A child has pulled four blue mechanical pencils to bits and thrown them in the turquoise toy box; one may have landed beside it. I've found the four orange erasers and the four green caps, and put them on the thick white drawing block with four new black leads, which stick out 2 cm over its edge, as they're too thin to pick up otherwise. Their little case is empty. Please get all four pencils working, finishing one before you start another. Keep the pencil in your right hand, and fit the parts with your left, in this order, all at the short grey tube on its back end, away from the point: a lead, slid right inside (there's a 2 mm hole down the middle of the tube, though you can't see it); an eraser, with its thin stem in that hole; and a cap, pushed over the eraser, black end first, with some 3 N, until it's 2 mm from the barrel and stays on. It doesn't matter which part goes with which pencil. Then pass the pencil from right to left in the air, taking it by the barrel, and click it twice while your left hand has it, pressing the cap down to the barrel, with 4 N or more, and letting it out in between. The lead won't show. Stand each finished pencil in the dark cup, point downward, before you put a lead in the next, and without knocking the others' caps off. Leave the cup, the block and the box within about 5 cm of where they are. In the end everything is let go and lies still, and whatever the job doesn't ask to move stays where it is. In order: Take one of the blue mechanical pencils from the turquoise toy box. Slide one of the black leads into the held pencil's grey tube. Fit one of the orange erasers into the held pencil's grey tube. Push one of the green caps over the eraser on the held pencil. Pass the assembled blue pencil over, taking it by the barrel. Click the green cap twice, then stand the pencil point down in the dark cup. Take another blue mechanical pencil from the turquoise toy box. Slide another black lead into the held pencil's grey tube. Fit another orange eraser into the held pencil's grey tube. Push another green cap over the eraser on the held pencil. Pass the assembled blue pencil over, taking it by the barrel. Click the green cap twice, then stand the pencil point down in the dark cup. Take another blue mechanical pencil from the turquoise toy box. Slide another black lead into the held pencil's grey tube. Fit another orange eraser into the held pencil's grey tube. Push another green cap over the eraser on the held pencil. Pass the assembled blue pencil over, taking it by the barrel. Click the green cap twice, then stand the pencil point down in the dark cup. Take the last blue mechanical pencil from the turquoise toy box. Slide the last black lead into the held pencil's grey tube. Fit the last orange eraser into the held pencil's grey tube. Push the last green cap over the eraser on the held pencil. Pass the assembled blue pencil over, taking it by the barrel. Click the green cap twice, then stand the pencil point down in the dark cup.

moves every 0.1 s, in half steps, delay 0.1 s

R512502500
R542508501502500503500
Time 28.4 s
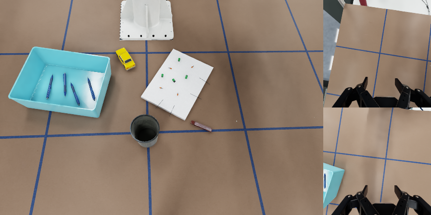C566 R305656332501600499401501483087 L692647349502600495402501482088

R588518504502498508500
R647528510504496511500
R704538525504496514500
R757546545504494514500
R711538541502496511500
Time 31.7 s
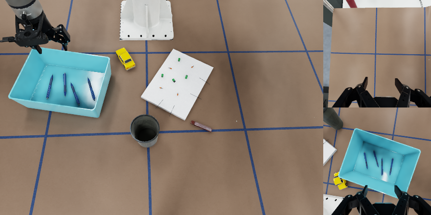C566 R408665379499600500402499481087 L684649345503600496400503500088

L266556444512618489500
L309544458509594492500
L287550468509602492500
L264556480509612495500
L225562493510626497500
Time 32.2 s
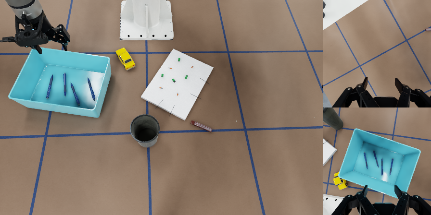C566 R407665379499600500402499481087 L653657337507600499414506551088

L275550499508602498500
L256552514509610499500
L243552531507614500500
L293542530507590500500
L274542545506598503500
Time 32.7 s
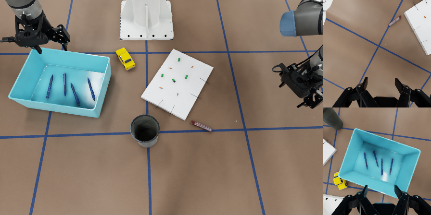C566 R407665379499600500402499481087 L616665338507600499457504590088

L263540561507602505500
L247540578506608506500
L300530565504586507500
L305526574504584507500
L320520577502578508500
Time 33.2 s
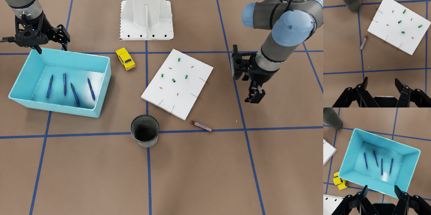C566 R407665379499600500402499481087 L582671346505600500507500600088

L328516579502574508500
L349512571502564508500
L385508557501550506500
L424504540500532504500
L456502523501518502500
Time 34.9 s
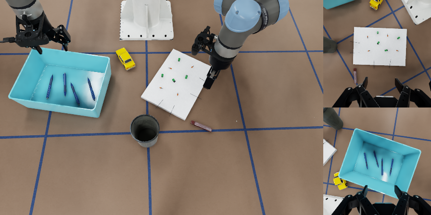C566 R408666379499600500402499480081 L554675359500600500547500588080

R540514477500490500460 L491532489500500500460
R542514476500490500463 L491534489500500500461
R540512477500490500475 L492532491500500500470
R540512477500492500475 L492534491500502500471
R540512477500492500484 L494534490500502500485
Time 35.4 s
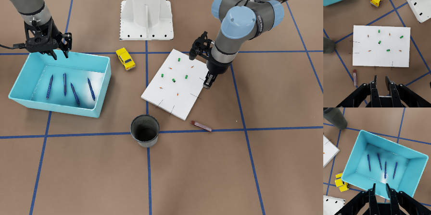C566 R414668375499600500403499476032 L553679357500600500547500588026

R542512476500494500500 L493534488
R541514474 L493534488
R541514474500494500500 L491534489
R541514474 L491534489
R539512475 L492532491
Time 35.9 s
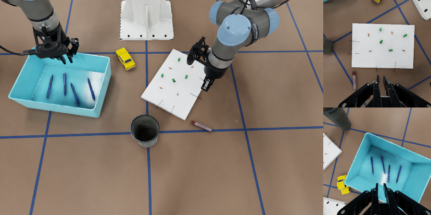C566 R420670372499600500404499473022 L552684356500600501548499588018

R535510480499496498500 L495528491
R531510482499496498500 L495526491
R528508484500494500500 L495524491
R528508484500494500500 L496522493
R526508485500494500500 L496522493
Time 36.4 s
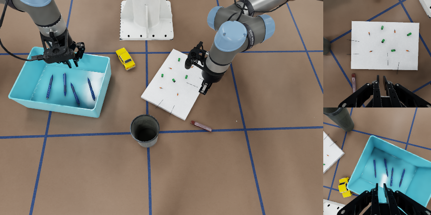C566 R425671369499600500404499471022 L551689355500600501548499588018

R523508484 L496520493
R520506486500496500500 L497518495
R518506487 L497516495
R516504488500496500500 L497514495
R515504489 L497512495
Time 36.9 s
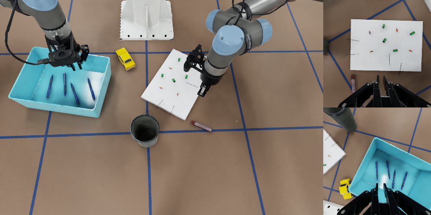C566 R428673367499600500405499468022 L550692354500600501548499588018

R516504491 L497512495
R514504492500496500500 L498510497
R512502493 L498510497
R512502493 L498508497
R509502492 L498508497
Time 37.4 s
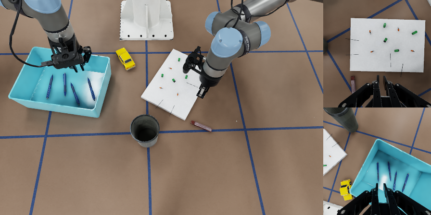C566 R430673366499600500406499467022 L550693354500600501548499588018

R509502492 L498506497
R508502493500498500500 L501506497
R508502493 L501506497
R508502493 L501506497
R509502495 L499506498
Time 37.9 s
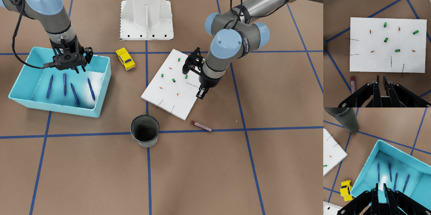C566 R431674366499600500406499466022 L549694353500600501548499588018

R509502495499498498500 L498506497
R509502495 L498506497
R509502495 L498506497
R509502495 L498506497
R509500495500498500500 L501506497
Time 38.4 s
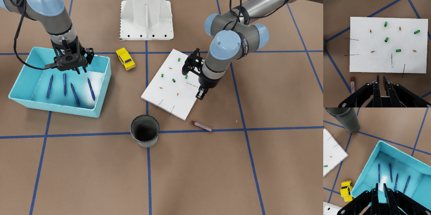C566 R432674365499600500406499465022 L549695353500600501548499588018

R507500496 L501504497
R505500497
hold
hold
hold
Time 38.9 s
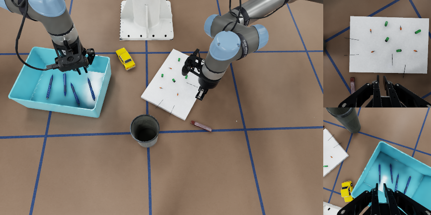C566 R433674365499600500406499465022 L549696353500600500548499588018

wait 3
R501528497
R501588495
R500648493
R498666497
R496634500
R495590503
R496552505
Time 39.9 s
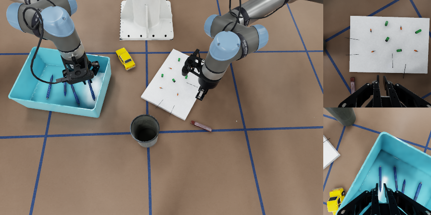C566 R433692363499600500407499465022 L549696353500600500548500588018

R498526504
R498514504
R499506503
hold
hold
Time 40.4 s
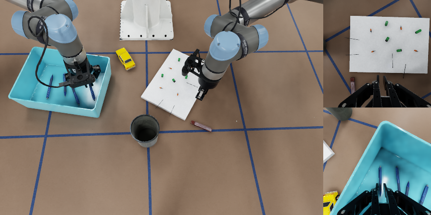C566 R433697364499600500407499465022 L549696353500600500548500588018

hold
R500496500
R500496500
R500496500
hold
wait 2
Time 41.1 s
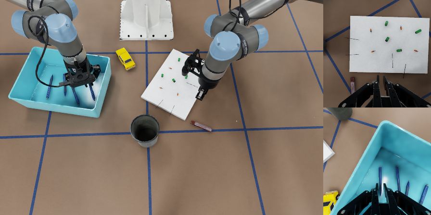C566 R433696364499600500407499465022 L549696353500600500548500588018

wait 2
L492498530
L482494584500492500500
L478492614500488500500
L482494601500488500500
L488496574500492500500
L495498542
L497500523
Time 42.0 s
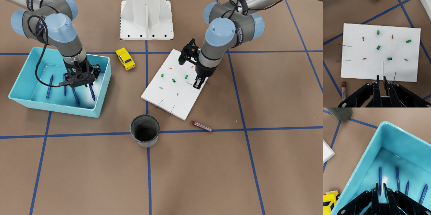C566 R433696364499600500407499464022 L546694365500600500544500590018

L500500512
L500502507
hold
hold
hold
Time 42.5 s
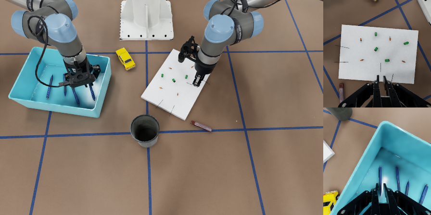C566 R433696364499600500407499465022 L546694367500600500544500590018

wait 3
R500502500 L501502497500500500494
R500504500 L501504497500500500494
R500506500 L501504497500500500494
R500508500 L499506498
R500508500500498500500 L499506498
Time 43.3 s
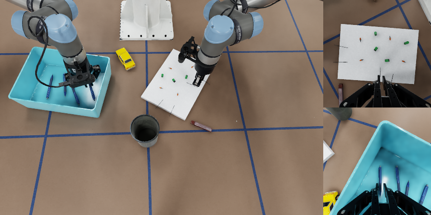C566 R433697364499600500406499465022 L546695367500600500544499590012

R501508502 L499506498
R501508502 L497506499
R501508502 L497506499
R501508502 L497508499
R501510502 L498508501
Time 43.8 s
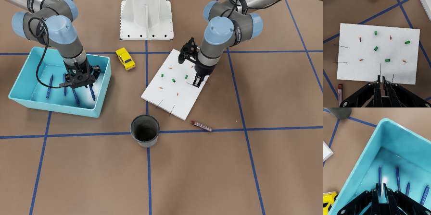C566 R433698364499600500407499464022 L546696367500600500544499590012

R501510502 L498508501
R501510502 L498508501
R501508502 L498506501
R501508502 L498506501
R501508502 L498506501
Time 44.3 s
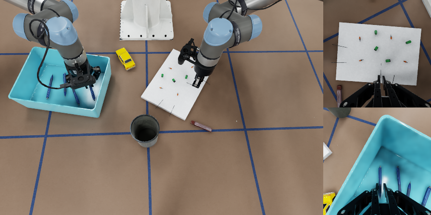C566 R433699364499600500407499464022 L546697367500600500544500590012

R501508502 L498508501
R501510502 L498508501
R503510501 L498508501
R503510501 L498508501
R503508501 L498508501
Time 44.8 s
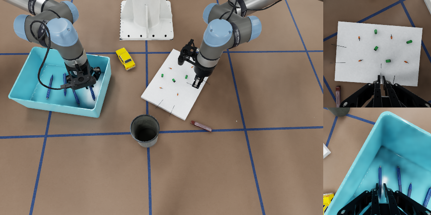C566 R432700364499600500407499464022 L546698367500600500544499590012

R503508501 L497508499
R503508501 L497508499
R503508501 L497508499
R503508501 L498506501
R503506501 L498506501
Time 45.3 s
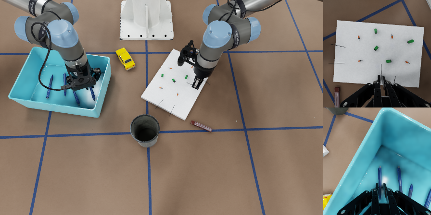C566 R432702364499600500407499464022 L546700367500600500544499590012

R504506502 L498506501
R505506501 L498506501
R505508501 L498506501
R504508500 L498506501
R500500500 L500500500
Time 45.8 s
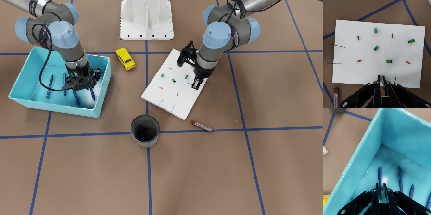C566 R432703364499600500407499464022 L546700367500600500544500590012

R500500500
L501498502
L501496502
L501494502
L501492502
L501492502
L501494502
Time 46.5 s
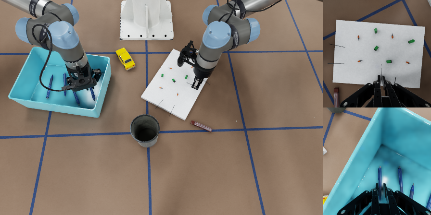C566 R432703364499600500407499464022 L546700367500600500544500590012

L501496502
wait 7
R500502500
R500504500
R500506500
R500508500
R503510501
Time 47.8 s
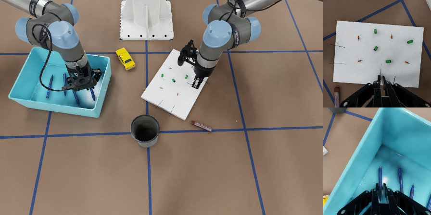C566 R432703364499600500407499464022 L546699367500600500544500590012

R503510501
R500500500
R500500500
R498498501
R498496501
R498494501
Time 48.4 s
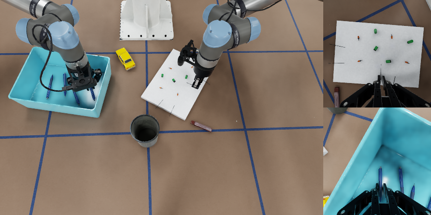C566 R433703363500600500407500464022 L546700367500600500544500590012

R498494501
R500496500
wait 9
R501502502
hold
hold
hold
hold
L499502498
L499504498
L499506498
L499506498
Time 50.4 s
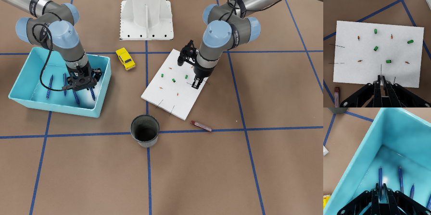C566 R433703364499600500407499464022 L546700367500600500544500590012

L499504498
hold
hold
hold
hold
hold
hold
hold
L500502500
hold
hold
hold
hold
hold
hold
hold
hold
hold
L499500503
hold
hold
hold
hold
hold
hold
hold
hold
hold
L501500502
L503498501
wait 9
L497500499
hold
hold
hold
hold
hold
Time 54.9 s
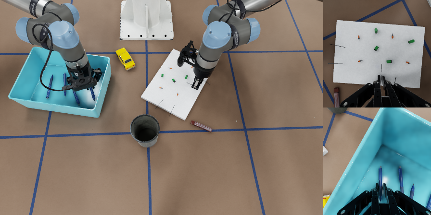C566 R433703364499600500407499464022 L546700367500600500544500590012

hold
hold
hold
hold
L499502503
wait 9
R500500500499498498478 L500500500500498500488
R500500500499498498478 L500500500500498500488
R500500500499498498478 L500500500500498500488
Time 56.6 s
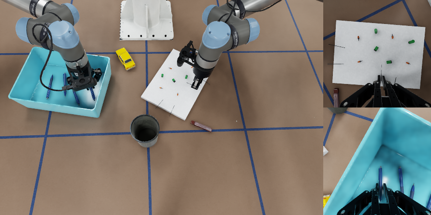C566 R433703364499600500407500464022 L546700367500600500544500590012

hold
R500500500500500500490
R501500502500500500491
R501500502500500500491
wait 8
L503484505
L506468510
L506468510
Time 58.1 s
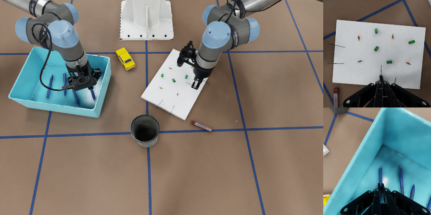C566 R433703364500600500407500463009 L546700367500600500543500590000

L504474507
L502482503
L501490502
L500494500
L500496500
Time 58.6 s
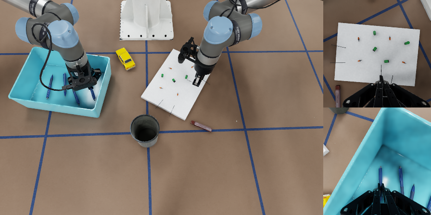C566 R433703364500600500407500463009 L546697368500600500543500590000

hold
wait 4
R500480500 L492470493494508501500
R500462500 L484440488485516502500
R500442500 L475418480476528502500
R499430498 L464408474470536504500
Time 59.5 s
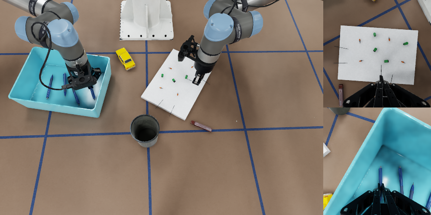C566 R433701364500600500407500463009 L546693368500600498545502589000

R499424498 L452402470464542505500
R499422498 L443400466462544506500
R499420498 L434398462459546505500
R499418498 L426396460459548505500
R499414498 L418392458459548505500
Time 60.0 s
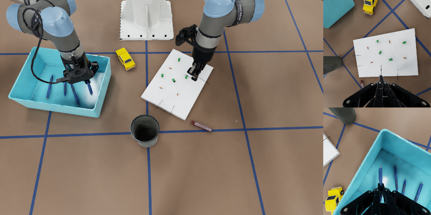C566 R433690364500600500407500463009 L539679363495598480562518576000

R499412498 L410390457459548505500
R514410501499500494491 L405390456459548505500
R530408504496498486491 L400390456460548507500
R559406510492496470491 L399390457460548507500
R584406514488494456491 L397390458460548507500
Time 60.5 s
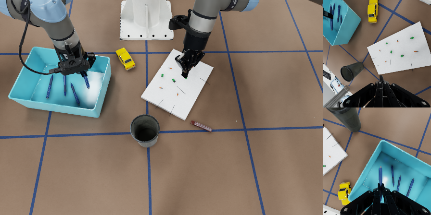C566 R434677364502600499407502463009 L526663356485592463578534553000

R600408516485494446491 L396392461457548506500
R610408517484492440491 L395394462457548506500
R612410521484492437491 L397398465457548506500
R613412523483490436491 L397402470457548506500
R610412522483490436491 L402410474459548505500
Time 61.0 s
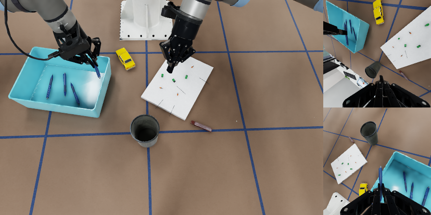C566 R448664366529595493412523459009 L511647350471581449586545523000

R607414521482490434491 L405416479459548505500
R605414522482492434491 L403418485462544506500
R604416520483492436491 L402418490464540505500
R579436517488494451491 L424438496474528503500
R553456511493496467491 L446458499483518503500
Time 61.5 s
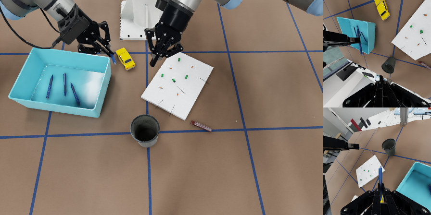C566 R465651369559579487426547451009 L496634347456569443587549493000

R529476506496498481491 L468476500491510501500
R516488504498498489491 L482488501496506500500
R508494502 L491494501
R505498501 L494498501
hold
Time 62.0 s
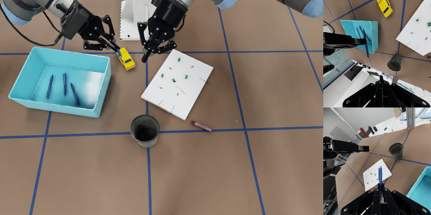C566 R470646370568572486433554449009 L491630347452566442586549485000

hold
hold
R507504500499500498491
R528506500496498489491
R553510504492496479491
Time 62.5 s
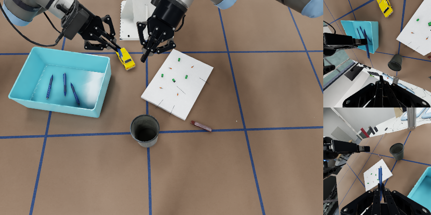C566 R470646370569571486434554449009 L491630347452565442586549484000

R577514509490496467491
R589514513488494459491
R586512517488496456491
R569508515492496463491
R546504512494498473491
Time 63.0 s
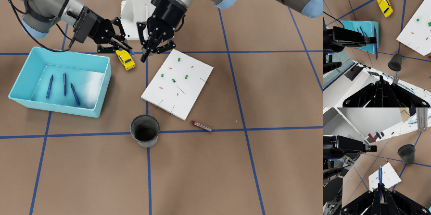C566 R481648372580558485445562444009 L491630347452565442586549484000

R527502507497498483491
R514502504498500492491
R505500501
hold
hold
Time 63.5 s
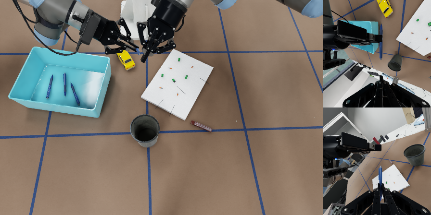C566 R486649373585550484451566443009 L491630347452566442586549484000

hold
hold
hold
L500500500500500500518
L500500500500500500518
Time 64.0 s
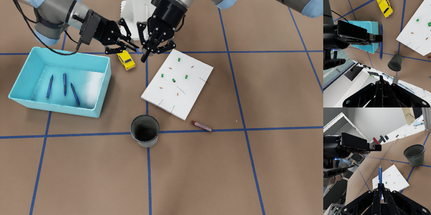C566 R486649373585550484451566443009 L491630347452566442586549484000

L500498500500500500518
L500498500500500500518
L500494500
L500490500
L500490500
